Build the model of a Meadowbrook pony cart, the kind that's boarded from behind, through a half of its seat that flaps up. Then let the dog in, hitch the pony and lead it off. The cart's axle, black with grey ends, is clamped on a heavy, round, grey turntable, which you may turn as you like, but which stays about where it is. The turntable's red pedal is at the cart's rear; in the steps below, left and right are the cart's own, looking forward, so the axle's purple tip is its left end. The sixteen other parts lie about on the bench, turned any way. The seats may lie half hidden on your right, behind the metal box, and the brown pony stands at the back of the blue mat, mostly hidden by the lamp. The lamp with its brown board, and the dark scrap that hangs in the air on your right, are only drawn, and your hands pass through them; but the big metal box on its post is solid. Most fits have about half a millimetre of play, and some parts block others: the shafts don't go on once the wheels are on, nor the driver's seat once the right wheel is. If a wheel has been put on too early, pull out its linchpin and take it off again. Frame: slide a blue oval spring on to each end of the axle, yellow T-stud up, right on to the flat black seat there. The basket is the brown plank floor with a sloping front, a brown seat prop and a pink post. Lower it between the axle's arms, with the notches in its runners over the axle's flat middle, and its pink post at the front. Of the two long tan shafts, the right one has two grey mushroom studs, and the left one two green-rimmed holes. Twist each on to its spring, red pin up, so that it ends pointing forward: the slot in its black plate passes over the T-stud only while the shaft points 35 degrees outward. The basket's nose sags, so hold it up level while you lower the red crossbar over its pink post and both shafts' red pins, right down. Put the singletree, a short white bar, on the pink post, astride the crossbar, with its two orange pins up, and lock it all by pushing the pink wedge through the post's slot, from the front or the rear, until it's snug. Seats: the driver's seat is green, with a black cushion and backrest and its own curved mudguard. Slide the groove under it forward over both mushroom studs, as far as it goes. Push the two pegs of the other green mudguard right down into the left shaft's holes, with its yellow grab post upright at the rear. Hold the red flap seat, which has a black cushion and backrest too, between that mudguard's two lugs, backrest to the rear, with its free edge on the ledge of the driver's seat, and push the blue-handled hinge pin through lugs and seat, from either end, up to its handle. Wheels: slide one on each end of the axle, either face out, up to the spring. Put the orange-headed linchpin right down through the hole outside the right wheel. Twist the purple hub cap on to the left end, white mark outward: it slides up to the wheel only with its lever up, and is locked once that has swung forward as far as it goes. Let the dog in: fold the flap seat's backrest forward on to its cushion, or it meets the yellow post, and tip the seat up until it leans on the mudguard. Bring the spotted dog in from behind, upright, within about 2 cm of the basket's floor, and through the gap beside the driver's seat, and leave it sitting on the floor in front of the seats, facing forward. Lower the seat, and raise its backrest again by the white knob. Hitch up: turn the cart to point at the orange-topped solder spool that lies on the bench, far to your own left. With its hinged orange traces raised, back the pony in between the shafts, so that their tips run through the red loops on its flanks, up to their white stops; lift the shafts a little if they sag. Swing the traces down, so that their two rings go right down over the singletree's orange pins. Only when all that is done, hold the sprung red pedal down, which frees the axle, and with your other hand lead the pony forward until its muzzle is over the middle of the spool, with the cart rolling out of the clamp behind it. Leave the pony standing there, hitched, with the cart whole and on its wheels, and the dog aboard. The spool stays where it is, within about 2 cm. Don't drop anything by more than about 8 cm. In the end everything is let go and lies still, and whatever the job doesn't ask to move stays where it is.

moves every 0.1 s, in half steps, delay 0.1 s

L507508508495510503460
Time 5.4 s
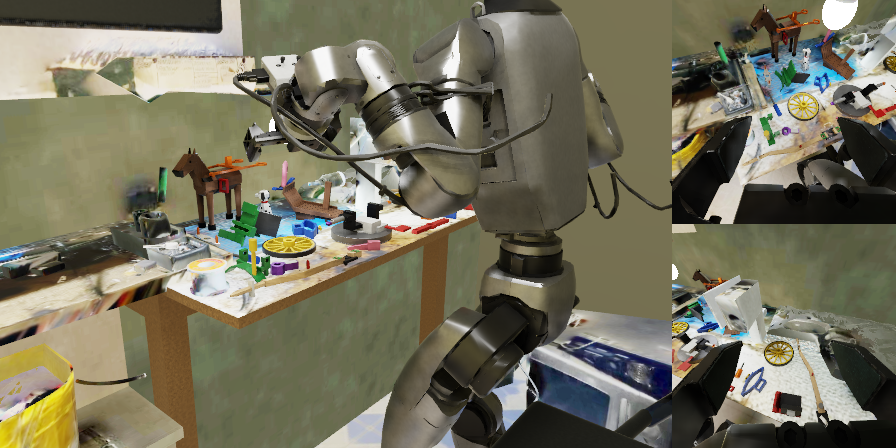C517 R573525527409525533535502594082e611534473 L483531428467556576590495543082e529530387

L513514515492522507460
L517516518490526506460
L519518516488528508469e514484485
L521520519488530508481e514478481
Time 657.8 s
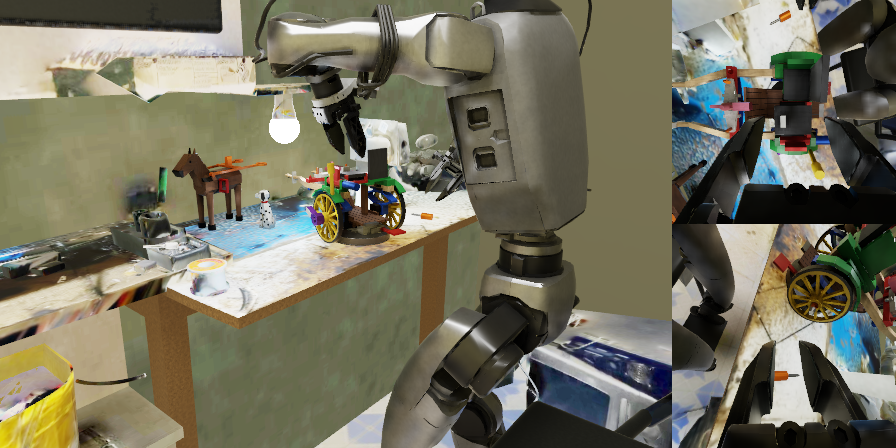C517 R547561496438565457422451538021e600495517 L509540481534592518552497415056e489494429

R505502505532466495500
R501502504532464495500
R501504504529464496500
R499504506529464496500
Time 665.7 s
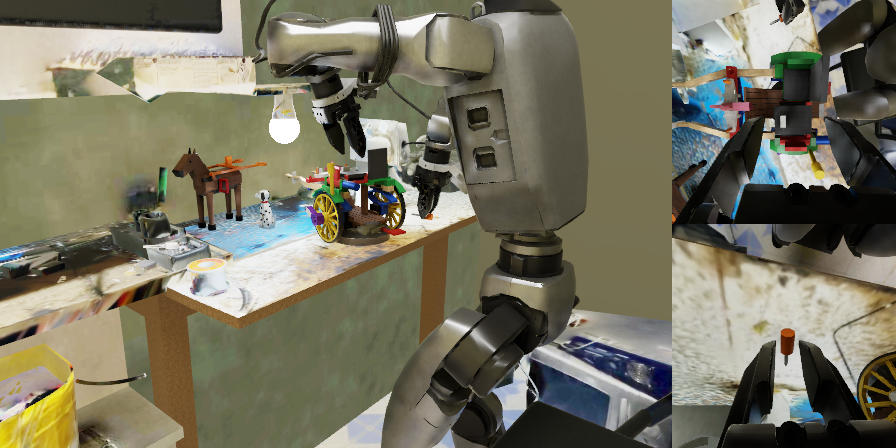C517 R546574506488599508448501415021e583501521 L509540481534592518552497415056e489494429

hold
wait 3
R502502498500500500479
R502500498500500500479
R500500498500500500489
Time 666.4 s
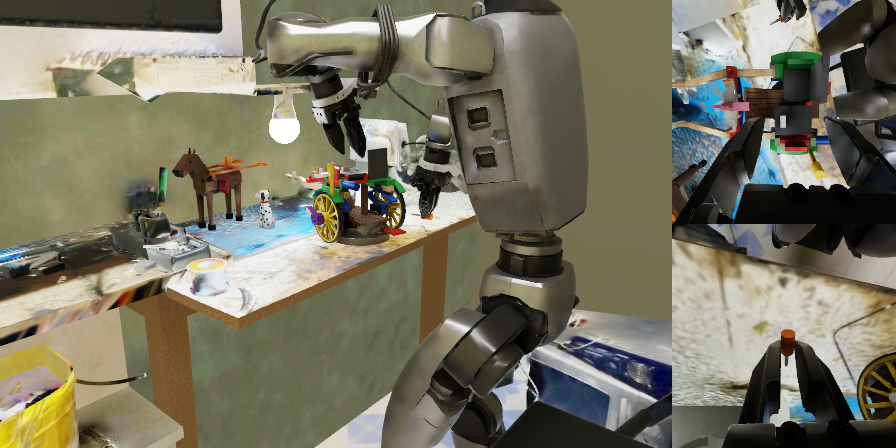C517 R546574506488599508448501415011e583501521 L509540481534592518552497415056e489494429

R500500498500500500489
R500500500500500500489
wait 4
R500488498498502500490
R500476498
R499466496496502501490
R499466494
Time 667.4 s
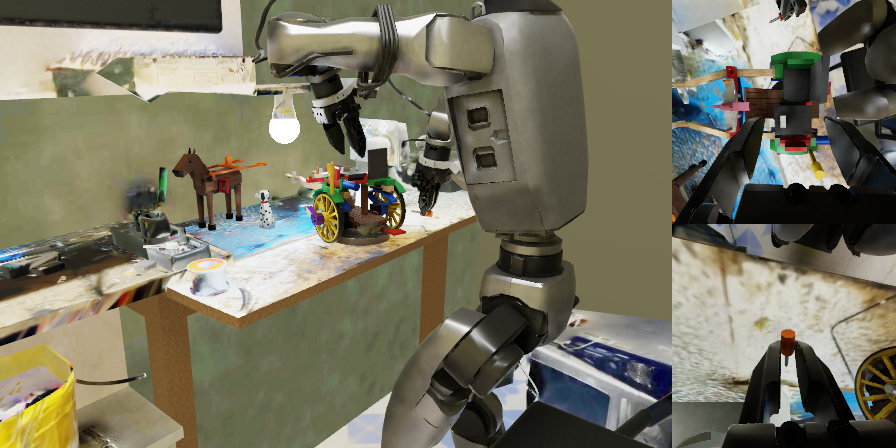C517 R546572506488599508447500415011e583499521 L509540481534592518552497415056e489494429

R499474494
R501478484487508501490
R503478478481516502490
R501474476477520503490
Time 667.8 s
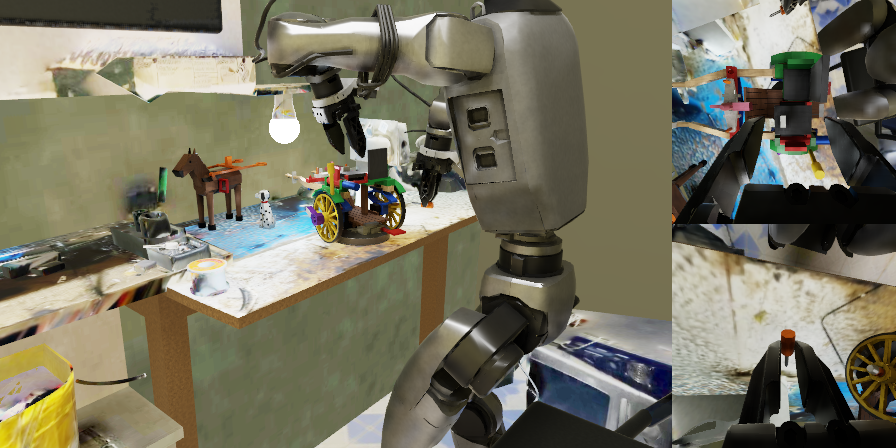C517 R547567505488599503444496417011e585496521 L509540481534592518552497415056e489494429

R498474471472520504490
R498474471471522504490
R497478475474520505490
R496478472472522504490
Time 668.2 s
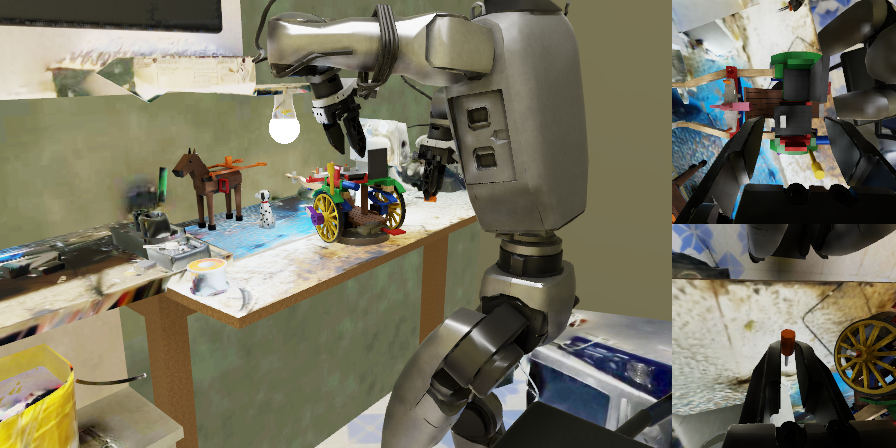C517 R547564501486599492435484425011e588494521 L509540481534592518552497415056e489494429

R496476471470524506490
R496482479477520503490
R496486481474520505490
R494486478471524504490
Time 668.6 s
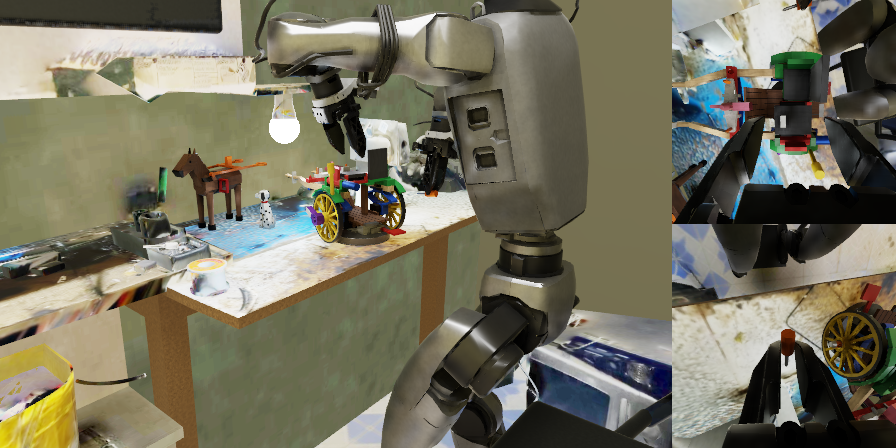C517 R546561497481596478427472438011e591492520 L509540481534592518552497415056e489494429

R496488481467532503490
R496488483465534503490
R497492485465534503490
R497494485465534503490
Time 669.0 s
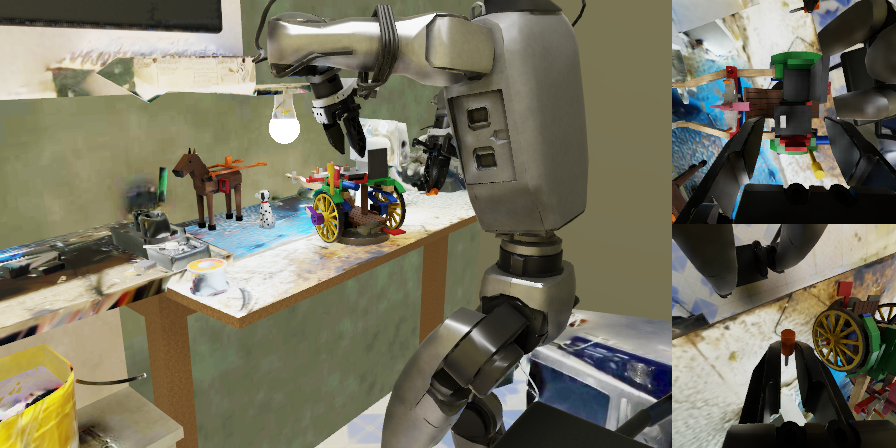C517 R546559494474590464418460459011e594492519 L509540481534592518552497415056e489494429

R498494483465534501490
R497494485465534501490
R497494485465534501490
R495492485465534501490
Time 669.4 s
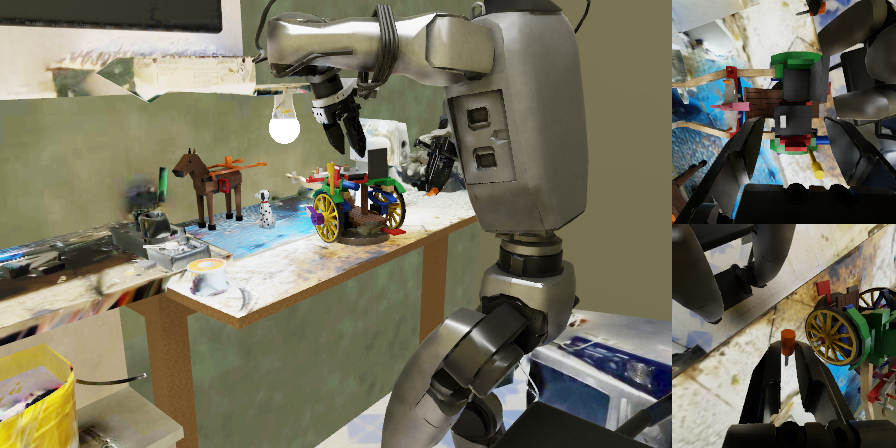C517 R546559491467583454413455481011e596493519 L509540481534592518552497415056e489494429

R493490486465534501490
R492490488465534501490
R491490492465534501490
R493490494465534501490
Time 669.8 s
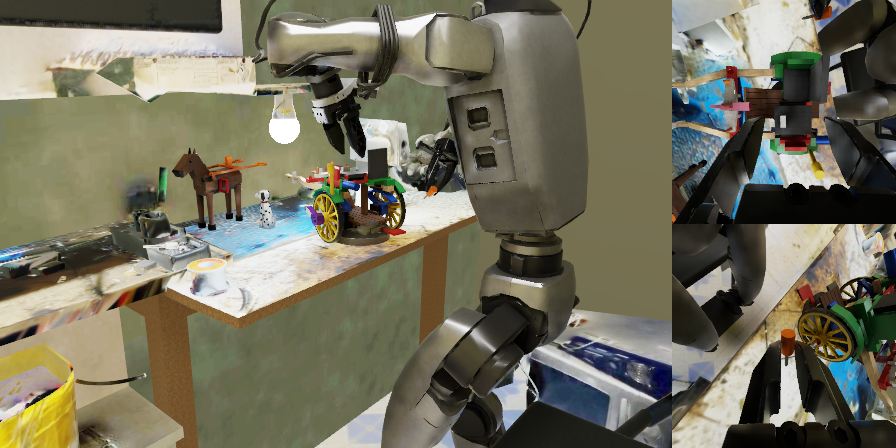C517 R545558489456571445412453510011e597495518 L509540481534592518552497415056e489494429

R493492496465534501490
R493492496463534500490
R492494498463532502490
R492494498463532502490
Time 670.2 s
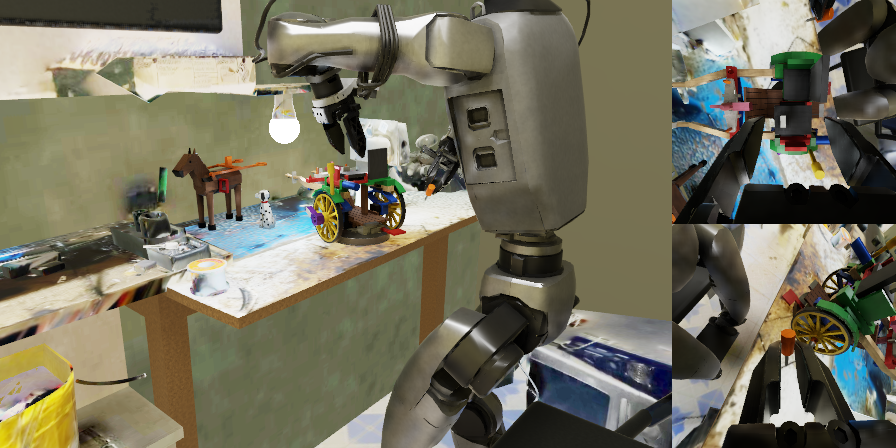C517 R544557488446561442416457533011e598496518 L509540481534592518552497415056e489494429

R490496500461530502490
R488494499458528503490
R484492501458526503490
R483490502458526503490
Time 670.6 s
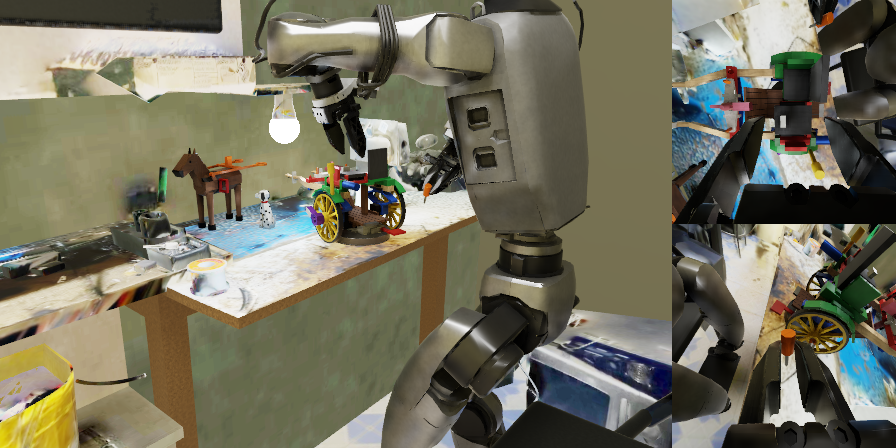C517 R542557487435545439424468557011e598502518 L509540481534592518552497415056e489494429

R478490506462524504490
R478490506467520503490
R480490508473518502490
R484492509475516501490e504522493
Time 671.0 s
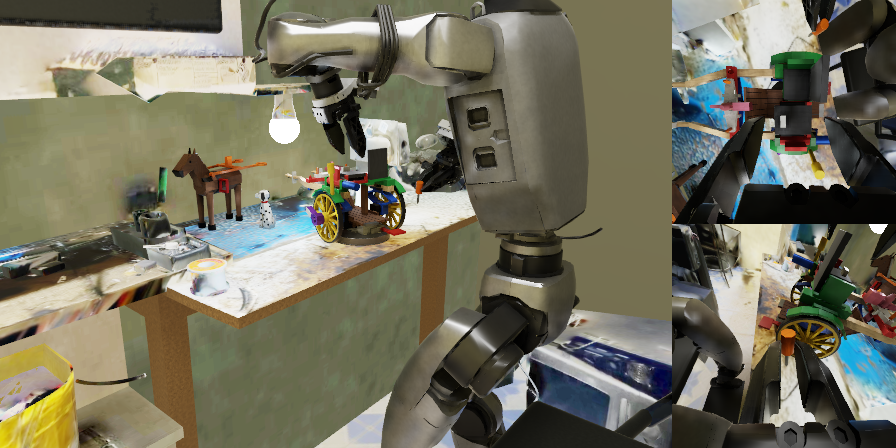C517 R538555487427531439432479571011e597507517 L509540481534592518552497415056e489494429

R486494507480514500490
R482492508483512502490
R481490510485510503490
R486494507485510501490
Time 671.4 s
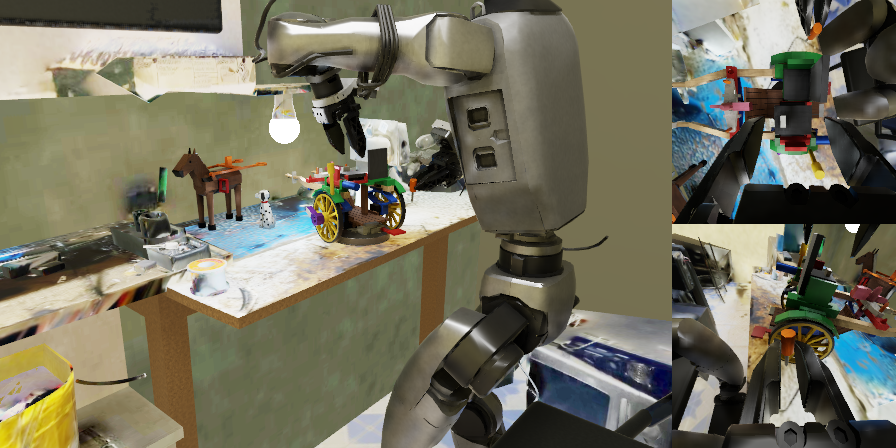C517 R536555488423524441437487577011e596510516 L509540481534592518552497415056e489494429

R490496508487508501490
R492496507489508502490
R492496509489508502490
R492496509490508500490
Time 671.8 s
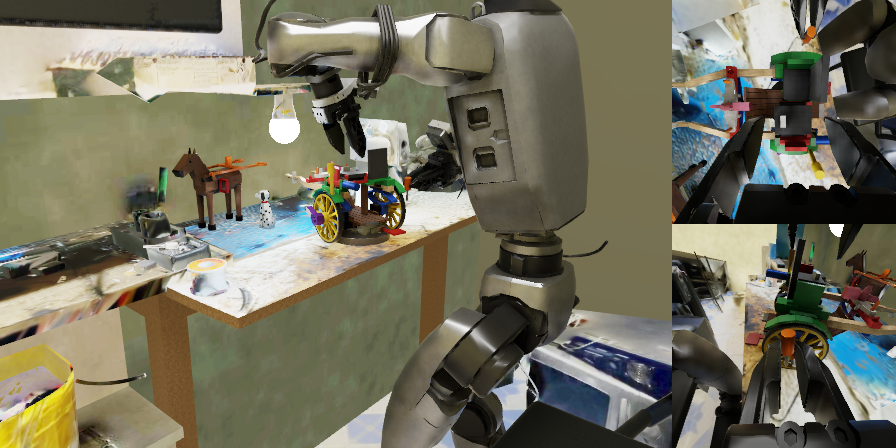C517 R534554489421521443440490580011e596511516 L509540481534592518552497415056e489494429

R490496508490508500490
R490496506490506500490
R490498506488506499490
R490498508488508499490
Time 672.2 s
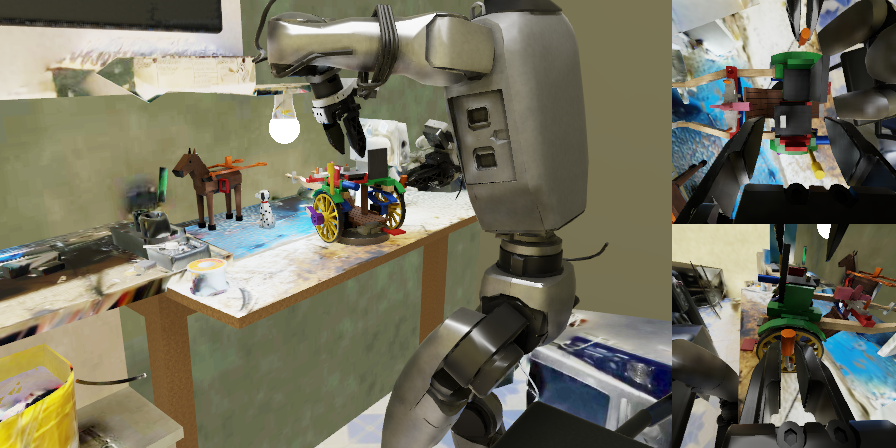C517 R532553490418517445443496582011e595512516 L509540481534592518552497415056e489494429

R492496509490508500490
R494498507492506500490
R497498503494504501490
hold
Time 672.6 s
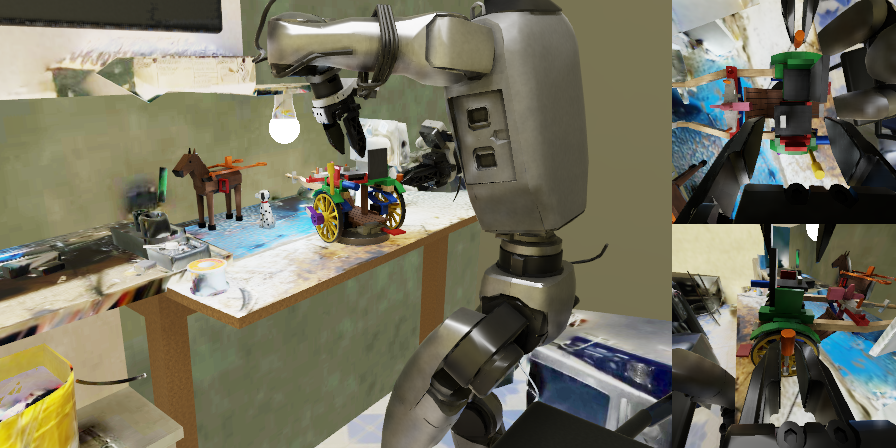C517 R530553491417515447446499584011e595513515 L509540481534592518552497415056e489494429

hold
hold
R498502498
R497504497
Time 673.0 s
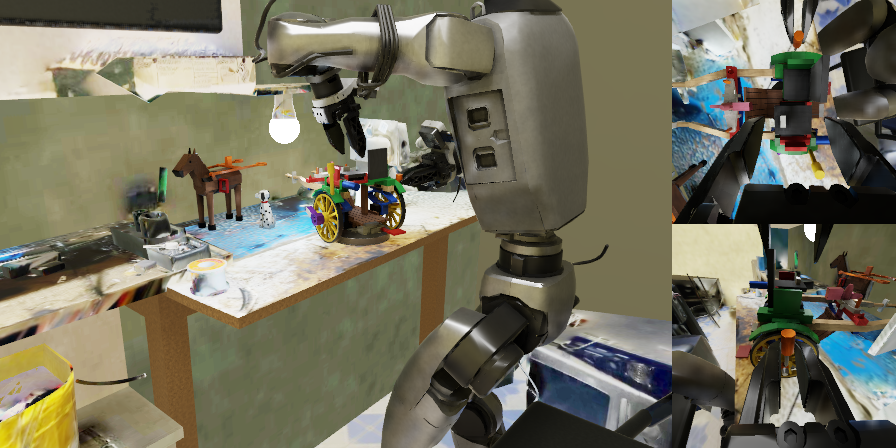C517 R530553491416514447446500584011e594514515 L509540481534592518552497415056e489494429

R493504494
R493506496
R493506494
R495504497
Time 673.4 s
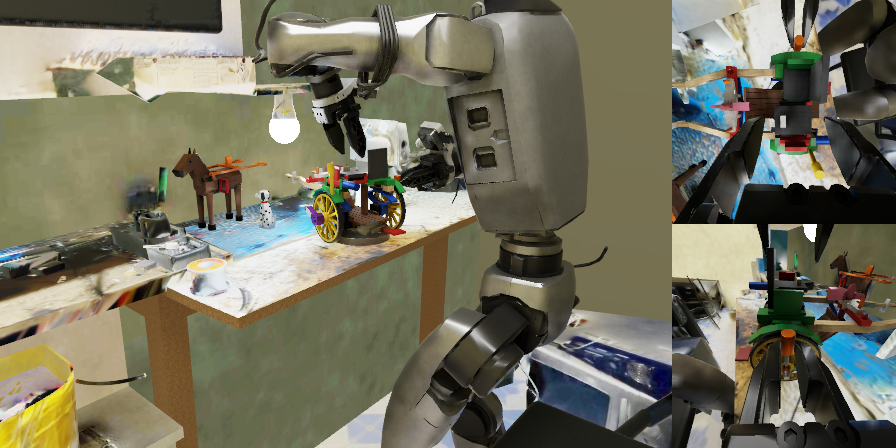C517 R529553490416513447447501585011e594514515 L509540481534592518552497415056e489494429

hold
hold
hold
hold
R498502500
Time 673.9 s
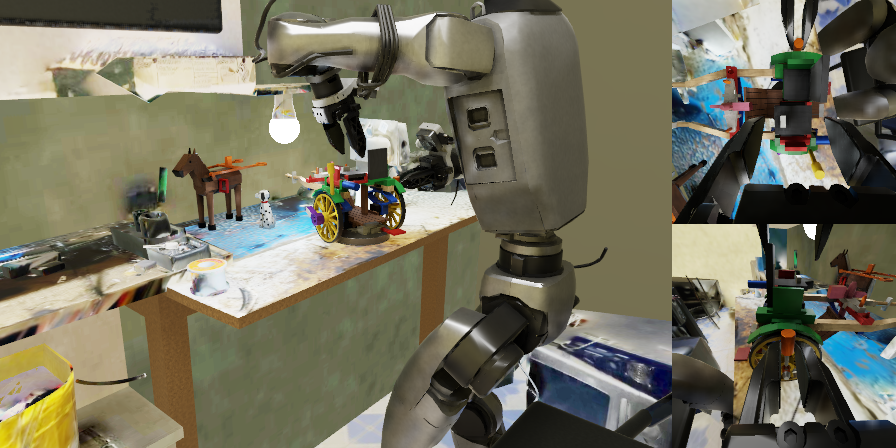C517 R529554490416514447447500585011e594515515 L509540481534592518552497415056e489494429

R498504500500500498490
R498508500
R500512502
R500510502
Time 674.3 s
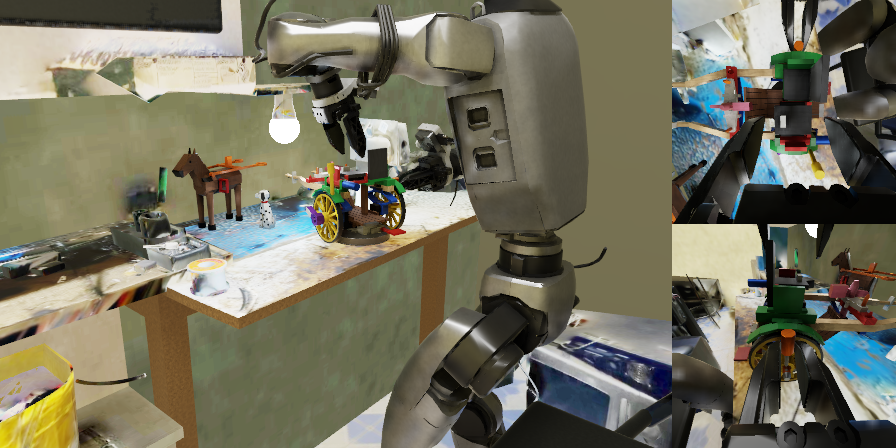C517 R528555490416514447447501585011e593515515 L509540481534592518552497415056e489494429

R502510502
R502510500
R502510498
R502508498
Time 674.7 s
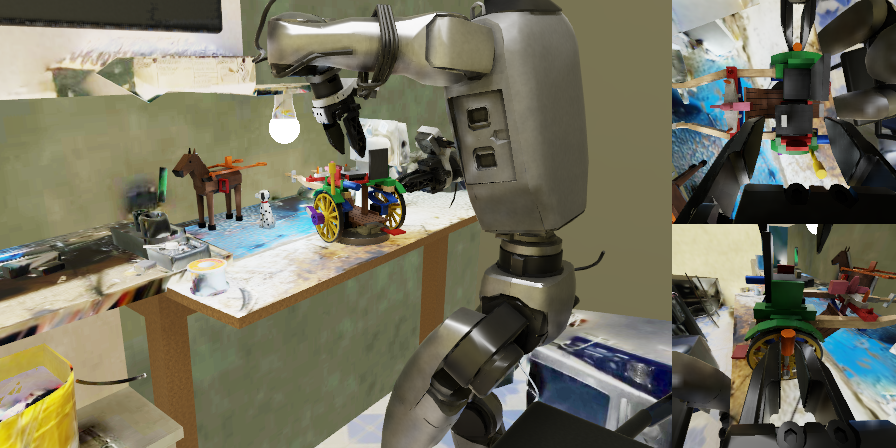C517 R528556490416514447447499585011e593516515 L509540481534592518552497415056e489494429

R502508498
R502508498
R502508498
R502508498
R502508498
R502506498
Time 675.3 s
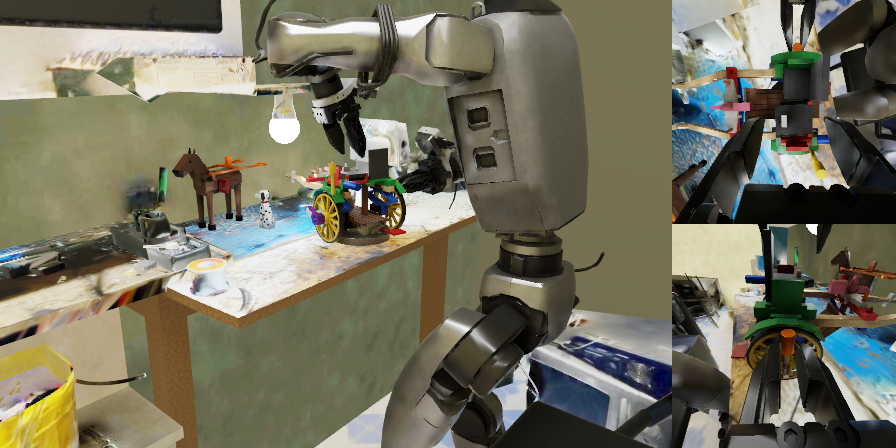C517 R529557490416515447447500585011e593516514 L509540481534592518552497415056e489494429

hold
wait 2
R500502500
R500506500
R500506500
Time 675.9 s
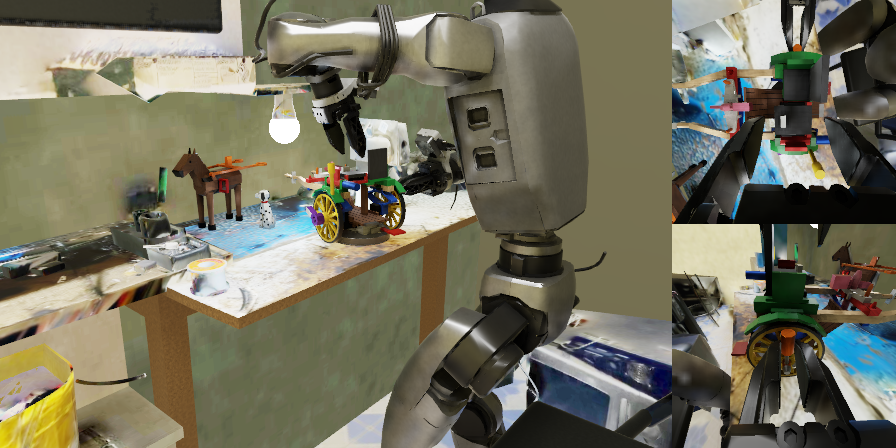C517 R529558490416515448447501585011e593517514 L509540481534592518552497415056e489494429

R500504500
R500506500
R500504500
R500504500498500502490
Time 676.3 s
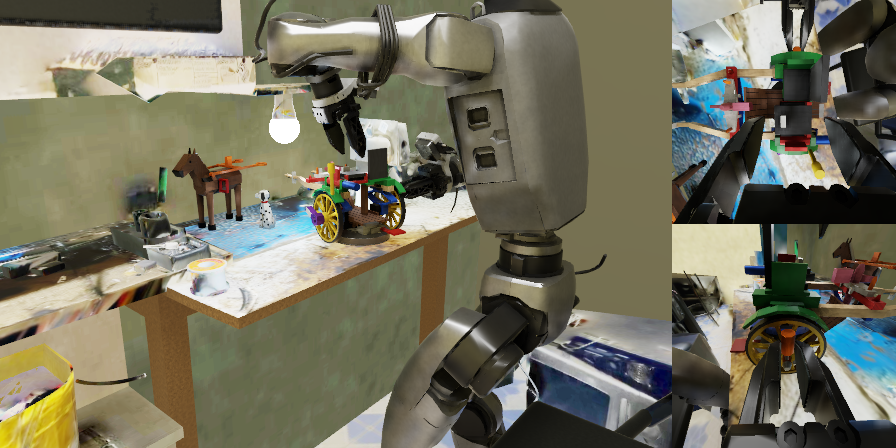C517 R529559490416516448447501585011e592518513 L509540481534592518552497415056e489494429

R500506502
R500504502
hold
hold
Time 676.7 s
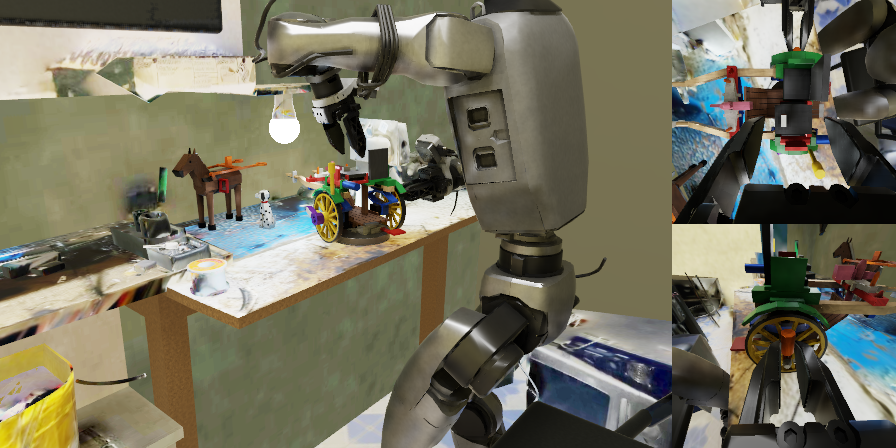C517 R529560490416514447447501585011e592519513 L509540481534592518552497415056e489494429

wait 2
R498500500500500502514
R498502500500500502510
R500500500500500500507
R501498504
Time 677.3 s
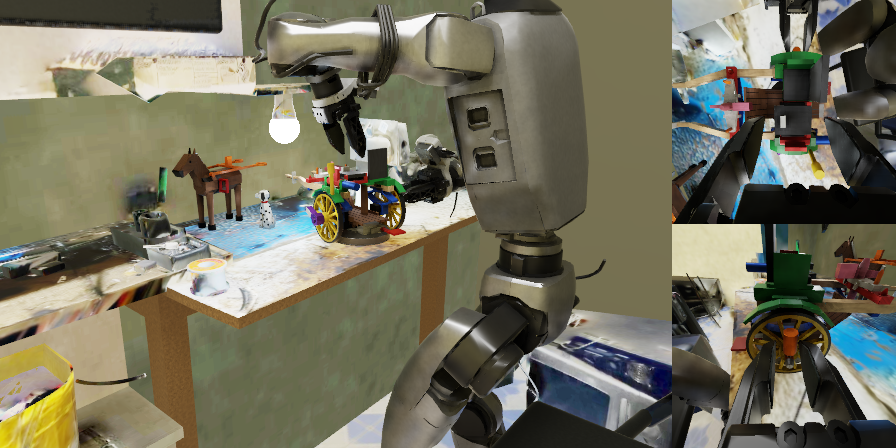C517 R529560489416514447447502584021e592520513 L509540481534592518552497415056e489494429

R501496504
R499496504
R505496507
R510494510
R514494513
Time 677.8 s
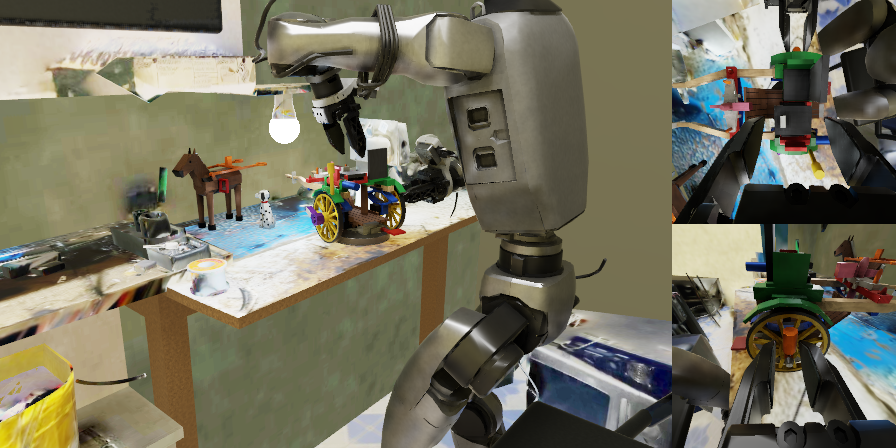C517 R529560490416515447447502585021e592520513 L509540481534592518552497415056e489494429

R514494511
R512494511
R512494511
R510494510
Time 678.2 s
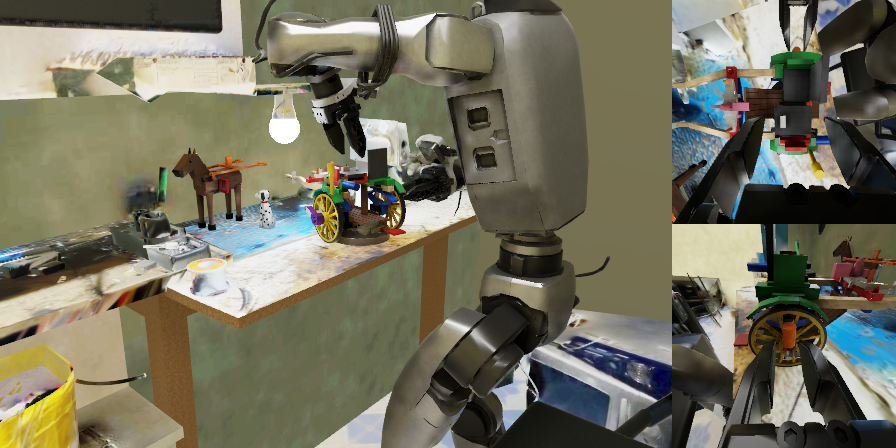C517 R531560491417514447447502584021e593519513 L509540481534592518552497415056e489494429

R509494508
R510494508
R512494509
R512494509
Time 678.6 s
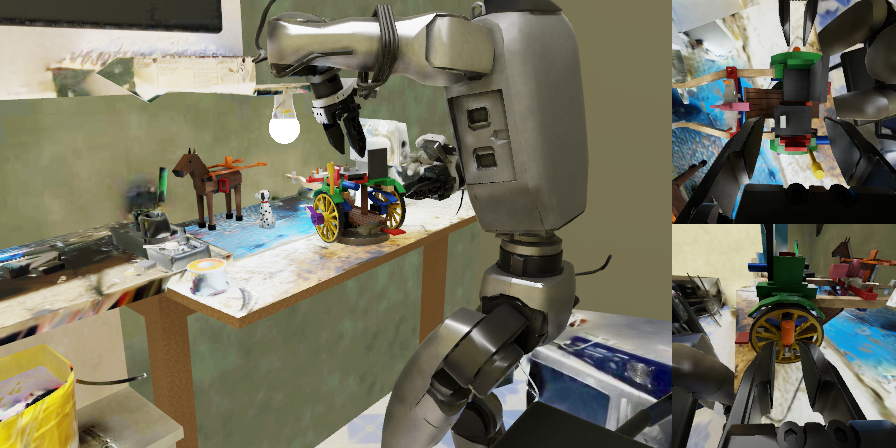C517 R533559492416514447447502585021e594518513 L509540481534592518552497415056e489494429

R510494508
R510496508
R512496511
R512496511
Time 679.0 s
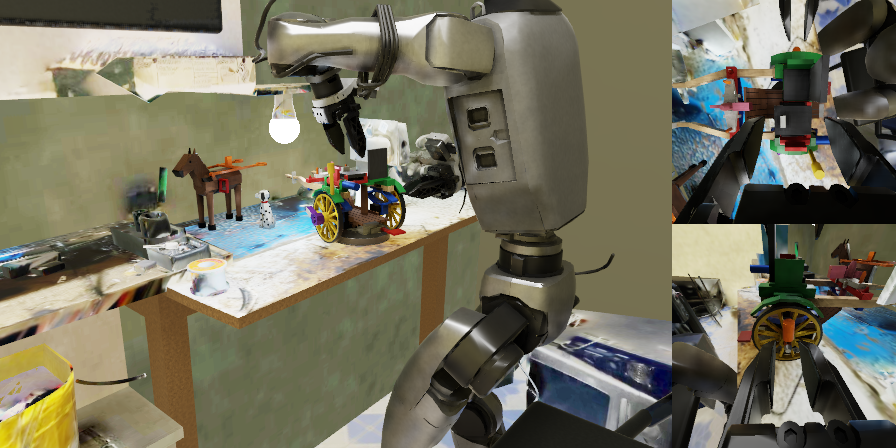C517 R534559492417514447446502584021e595518513 L509540481534592518552497415056e489494429

R510496510
R507498508
R503498505
R503498505
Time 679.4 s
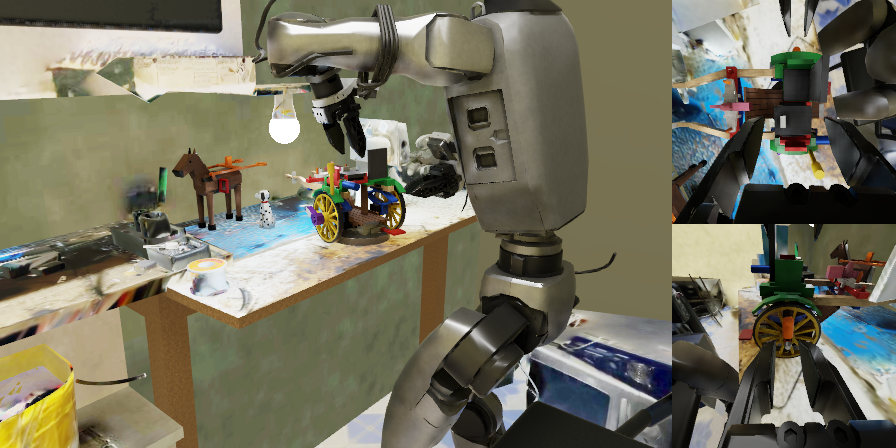C517 R535559493416514447447502584021e595518513 L509540481534592518552497415056e489494429

R503498503
R503498503
R503498503
R503496503
R503498503
R502498500
hold
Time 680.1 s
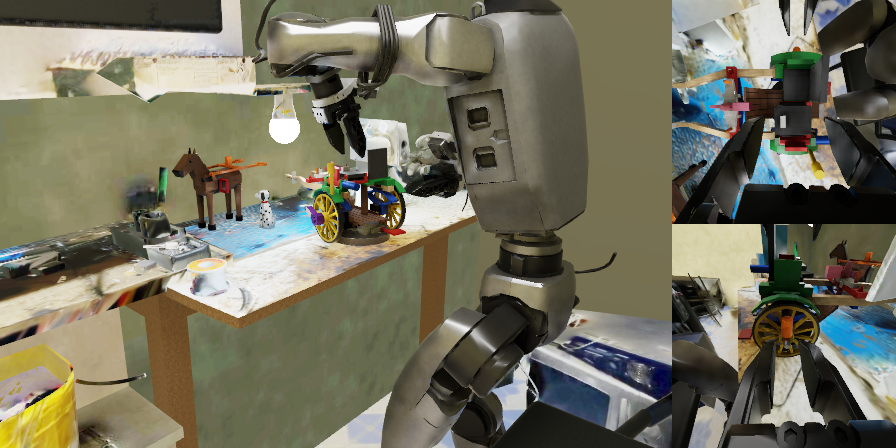C517 R535559493416514447447502585021e595517513 L509540481534592518552497415057e489494429

hold
L502506500
L504512501
L504516499498498500500
L504518499
L502516498
L504516499
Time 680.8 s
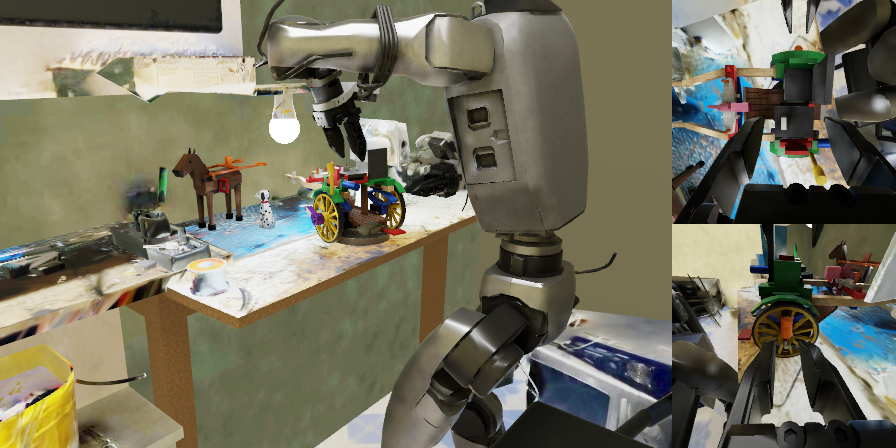C517 R535558494416514447447502585021e596517513 L509542481534592518553497415057e489495430

L504514499
L504514499
L502512498
L502512498
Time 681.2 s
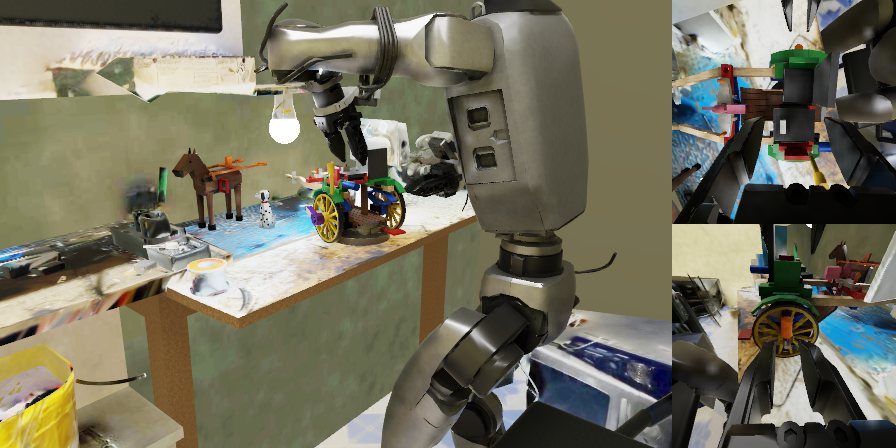C517 R535558494416514447447502585021e596517513 L509544481534592518554497416057e489496430

L504512499
L504510501
L504510501
L502512498
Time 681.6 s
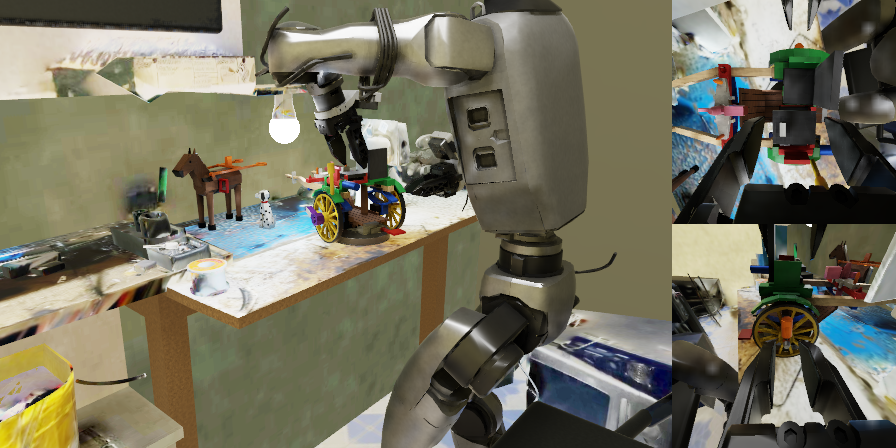C517 R535558494416514447447502585021e596517513 L510545481534592518553497415057e489497430

L502512498
L502512498
L504512501
L504512501
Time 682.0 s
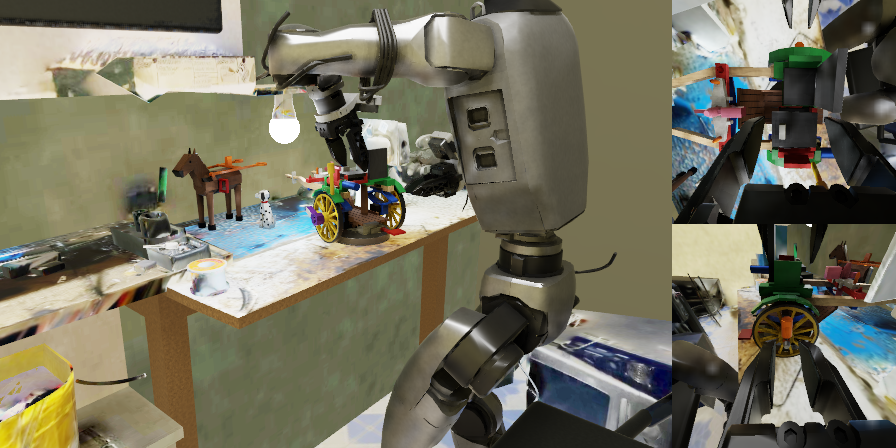C517 R535558494416514447447502585021e596517513 L510547481534592518553496416057e489498430

L502508500
L500506498
L500504498
L500504498
L500504498
L500504498
L500504498
hold
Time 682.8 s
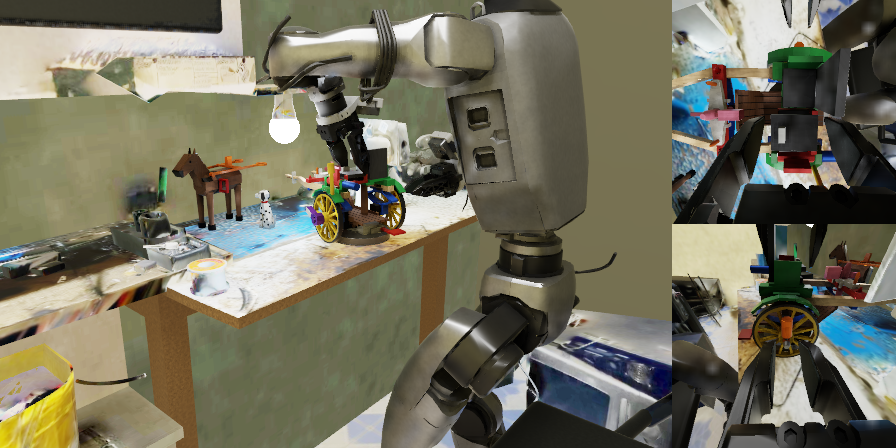C517 R535558494416514447447502585021e596517513 L510547482534592518553496415057e489498431

L500502500500500500495
L500500500500500500495
L500500500500500500495
L502500500500500500495
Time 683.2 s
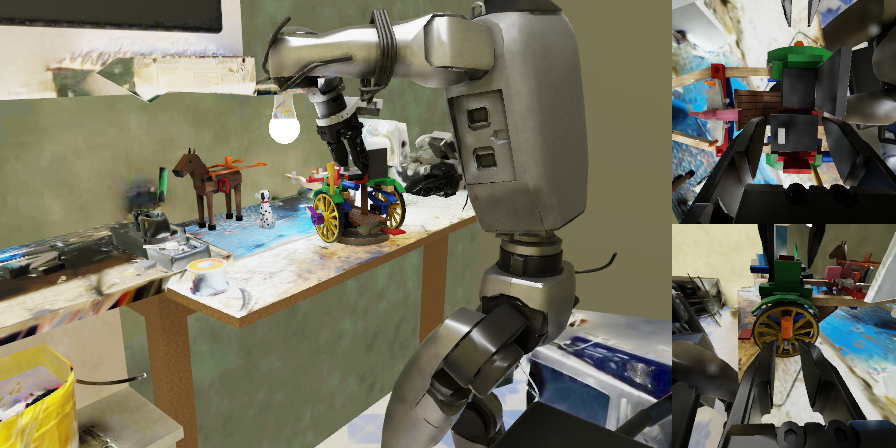C517 R535558494416514447447502585021e596517513 L510548481534592518553496415051e489498431

L500500500500500500495
L500500500500500500495
L500500500500500500495
L500500500500500500495
